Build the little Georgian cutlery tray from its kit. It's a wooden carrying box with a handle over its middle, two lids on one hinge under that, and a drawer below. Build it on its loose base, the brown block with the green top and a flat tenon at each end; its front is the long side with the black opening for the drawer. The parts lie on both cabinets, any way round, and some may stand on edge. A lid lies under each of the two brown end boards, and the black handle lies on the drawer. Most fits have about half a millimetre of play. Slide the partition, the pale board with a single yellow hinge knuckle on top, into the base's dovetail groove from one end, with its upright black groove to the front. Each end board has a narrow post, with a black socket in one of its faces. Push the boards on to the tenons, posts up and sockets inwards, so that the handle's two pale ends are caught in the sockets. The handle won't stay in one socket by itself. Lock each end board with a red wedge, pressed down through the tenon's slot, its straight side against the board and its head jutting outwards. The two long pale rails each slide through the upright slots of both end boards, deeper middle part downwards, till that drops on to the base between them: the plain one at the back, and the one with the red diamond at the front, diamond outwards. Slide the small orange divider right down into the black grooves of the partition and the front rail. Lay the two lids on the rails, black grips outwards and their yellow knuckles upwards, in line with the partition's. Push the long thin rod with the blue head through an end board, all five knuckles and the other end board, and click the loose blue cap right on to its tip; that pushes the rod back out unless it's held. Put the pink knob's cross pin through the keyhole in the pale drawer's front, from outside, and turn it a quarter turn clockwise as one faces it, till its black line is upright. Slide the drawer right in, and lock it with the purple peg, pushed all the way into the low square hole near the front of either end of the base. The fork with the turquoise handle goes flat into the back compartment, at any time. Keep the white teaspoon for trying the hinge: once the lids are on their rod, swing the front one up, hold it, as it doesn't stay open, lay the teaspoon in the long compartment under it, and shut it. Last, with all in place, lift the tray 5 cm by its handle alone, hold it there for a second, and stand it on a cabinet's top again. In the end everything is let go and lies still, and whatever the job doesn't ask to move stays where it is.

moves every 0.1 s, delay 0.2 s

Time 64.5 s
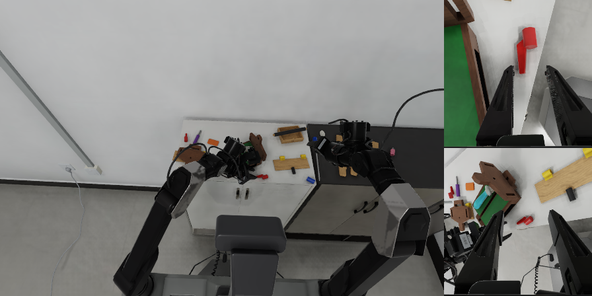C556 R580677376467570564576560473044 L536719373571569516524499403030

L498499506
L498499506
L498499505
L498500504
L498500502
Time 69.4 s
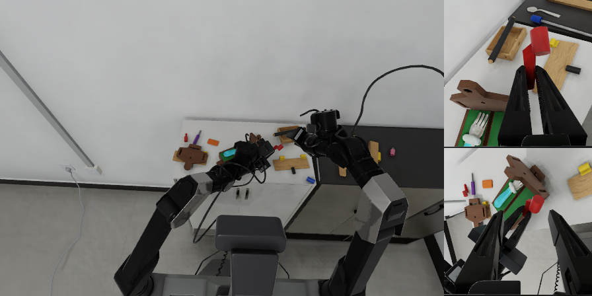C556 R561672381468570563576559473044 L550690384574527562557527422010

R497500501 L502488503504497497491
R498500500 L503487502505497496491
R498500500 L502488503504497497491
R498500500 L502491502503498498491
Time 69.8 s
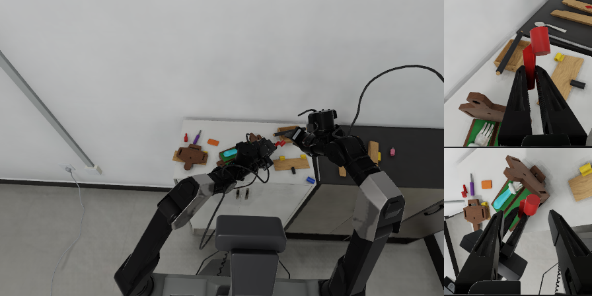C556 R561673382468571563576559472044 L551685385572519567561528426010

L502491502503498498491
L502490502504498497491
L502490502504498497491
L501494501502499498491
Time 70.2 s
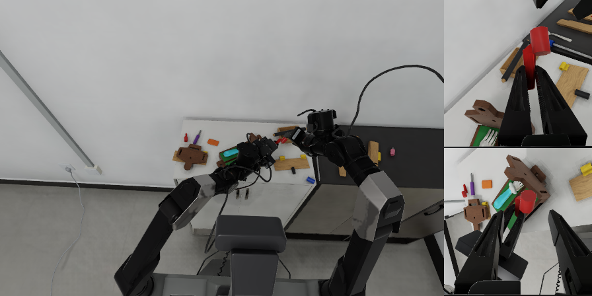C556 R560673382467571563576559473044 L552682386571514569564529429010

L500496501
L500497501
L499497501
L499498501
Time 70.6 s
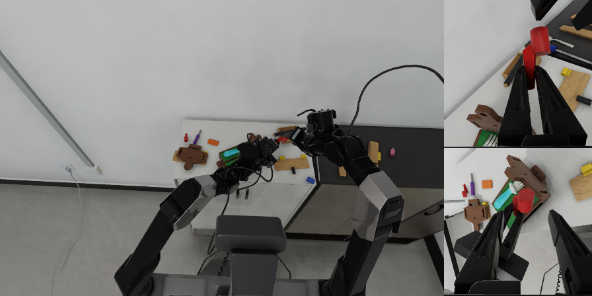C556 R560673382467571563576559473044 L553680386570512570565530430010

L499498501
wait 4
R499502502
R498504505499501500500
R497506506
R497508507
R497508506
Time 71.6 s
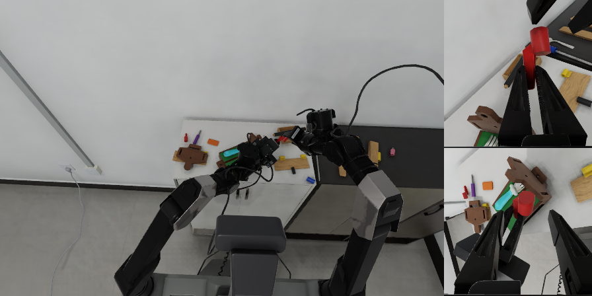C556 R560673383468571563575559472044 L553680386570511570565530430010

R497508505
R497508505
R497507505
R498507503
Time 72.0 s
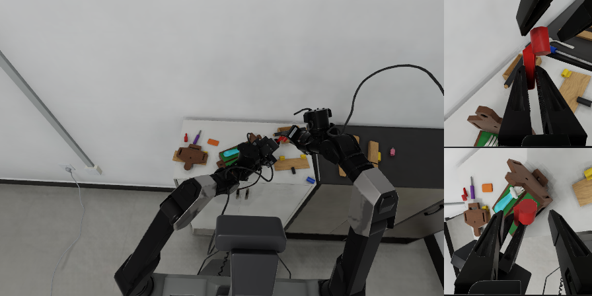C556 R559675386468570563575560472044 L553680386570511570565530430010

R499505501499500500460
R500503500499500500460
R500502500500500500469
R500501500500500500485
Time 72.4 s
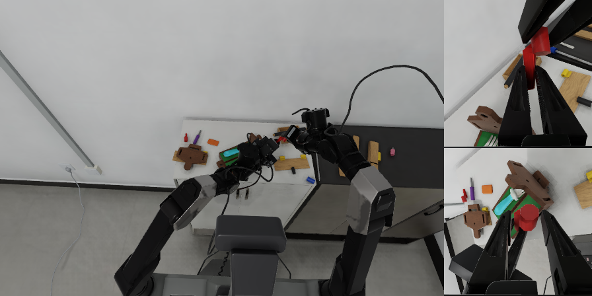C556 R558677387468571563575559472023 L553680386570511570565530430010

R500501500500500500485
R500500499500500500485
hold
hold
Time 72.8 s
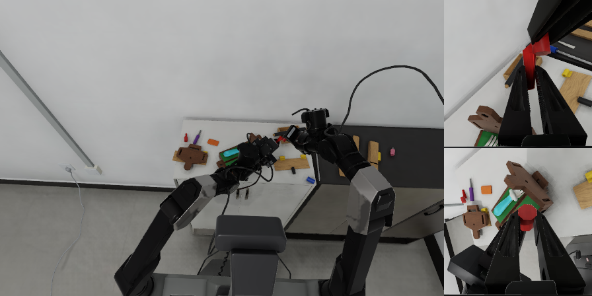C556 R558677387468571563575559472015 L553680386570511571565530430010

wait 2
L500500499500500500514
L500500499500500500512
L500500500500500500509
hold
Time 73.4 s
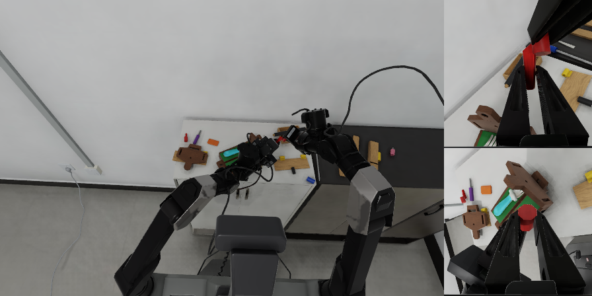C556 R558677387468571563575559471015 L553680386570511571565530430016

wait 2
L497500497
L495500495
L494499494
L495499495
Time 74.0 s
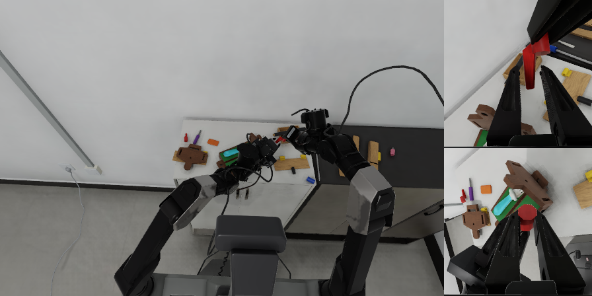C556 R558677387468571563575559472015 L552680386570511570565530430020

L495500494
L495500494
L497500496
L499499498
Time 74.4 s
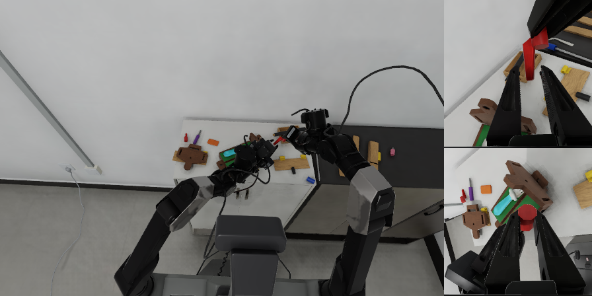C556 R558677387468571563575559472015 L550680384570511570565530430020

hold
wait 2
R501504504505494499490 L492499492
R501508506511488498490 L484498485
R503512506512486497490 L486497487500500500540
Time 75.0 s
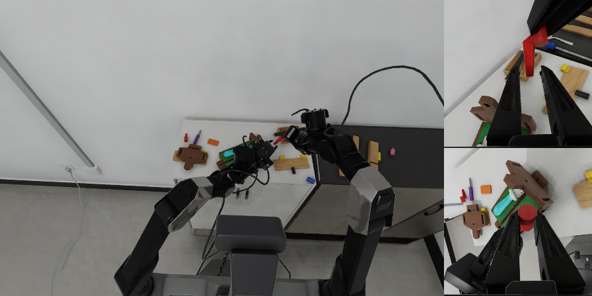C556 R558677387467570563576559474015 L549680383570511570565530430020

R505511506512486497490 L493497493500500500540
R504510508512486498490 L498500497500500500536
R504513508511487497490 L500503499499500500516
R504514508511487497490 L500502500499500500506
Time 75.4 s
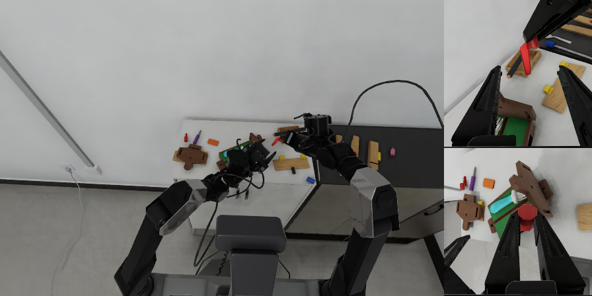C556 R556681390456561566581558501015 L545678379570511570565530430058

R503514508511486497490
R504515509511486497490
R504516509510487497490
R504517509510487498490
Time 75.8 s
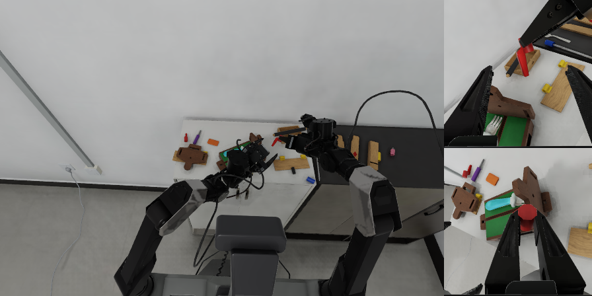C556 R556684392444551565581551529015 L545678379570511570565529430069

R504516509510486498490
R504516510511486497490
R504515511511487497490
R503516511511487497490
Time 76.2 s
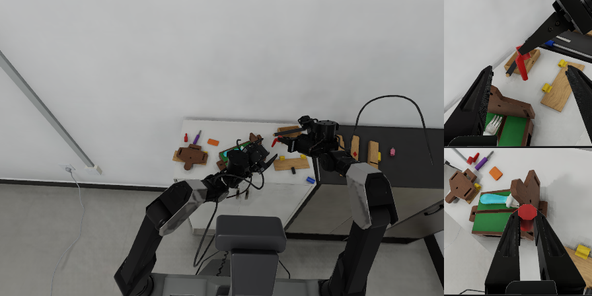C556 R556688395432543560574541554015 L545679379570511570565529430069

R503517511511486497490
R504516511510486497490
R504516510510486497490
R503517510510486497490
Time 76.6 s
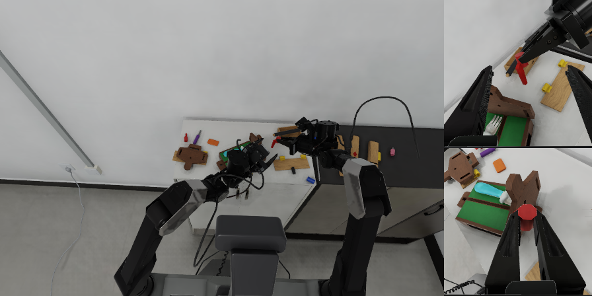C556 R556693398422537551561527574015 L545679379570511570565529430069

R502518511510486498490
R498519512510486498490
R494521512510486497490
R484520512506491498490
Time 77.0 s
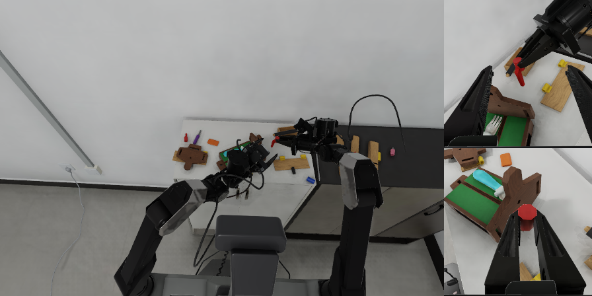C556 R556698401414533539544510589015 L545679379570511570565529430069

R479518512501496499490
R477514509501497500490
R479510506501497500490
R484509505501498499490
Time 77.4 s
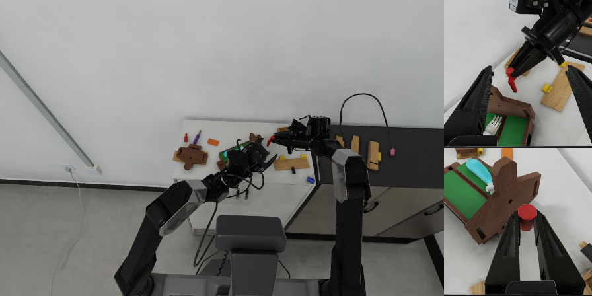C556 R551703405411532533535501594015 L545679379570511570565529430069

R489507504
R492507501
R495508499
R496509499
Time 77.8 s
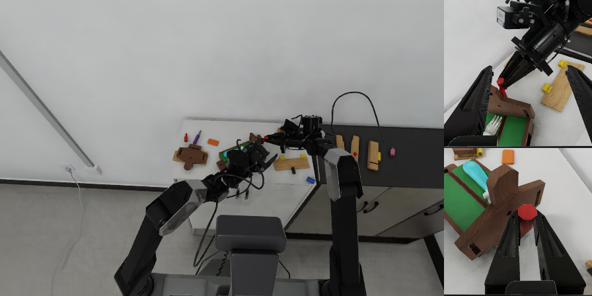C556 R546706407411532531533500594015 L545679379570511570565529430069

R497509498
R497510498
R496509498
R497506498
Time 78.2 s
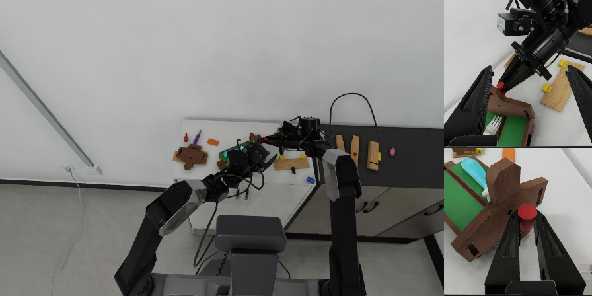C556 R545708407411532531533499594015 L545679379570511570565529430069

R498503499
hold
hold
hold
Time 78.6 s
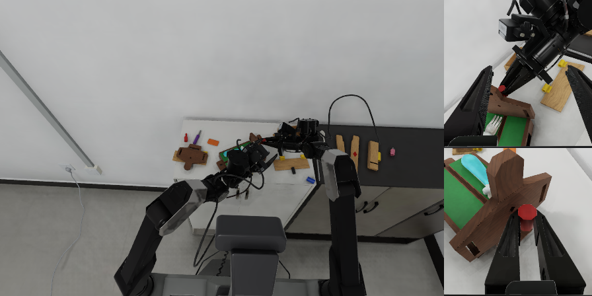C556 R545710407411532531533499595015 L545679379570511570565529430069

R499501499
hold
R498503499499499500490
R498506499499498500490
R499509500500499499490
R499509500
R499506499
R499506499500500499490
R500508499
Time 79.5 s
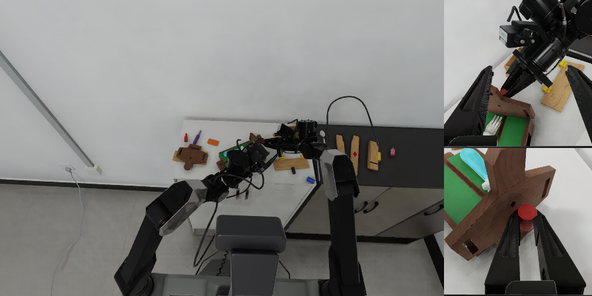C556 R544712407411533530532500595015 L545679379570511570565529430069

R499511499500500498490
R499513499
R500512499
R500510499
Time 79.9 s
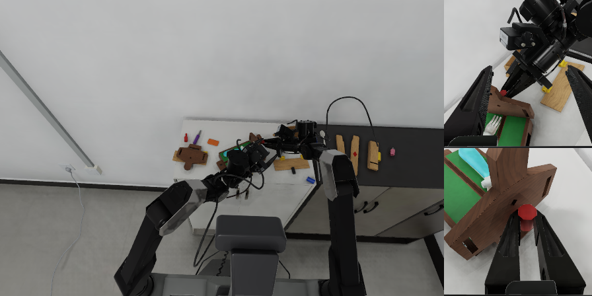C556 R544714407411534531532498595015 L545679379570511570565529430069

R500509499
R501508499
R501506499
R501505500
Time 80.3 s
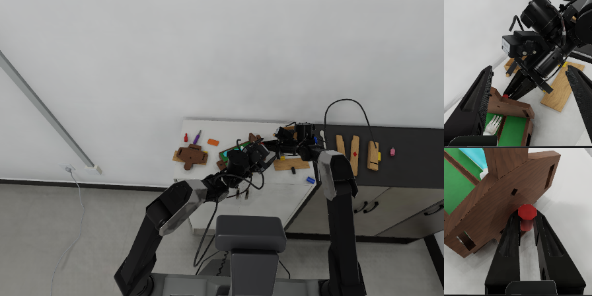C556 R544717406411534530532498595015 L545679379570511570565529430069

R501505500
R501505500
R501505500
R501504500
R501504500
R501504500
R500504500500500499514
R500504500500500499507
R500502499499500500505
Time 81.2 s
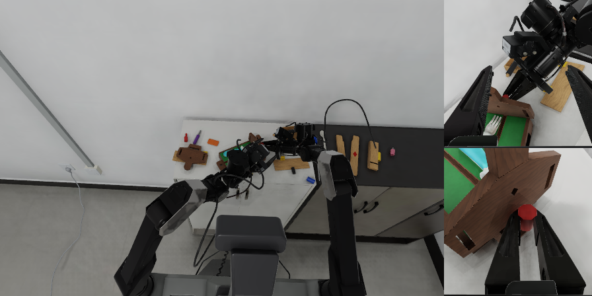C556 R544717406411534530531497595016 L545679379570511570565529430069

R500494500
R500491501
R500492500
R500495500
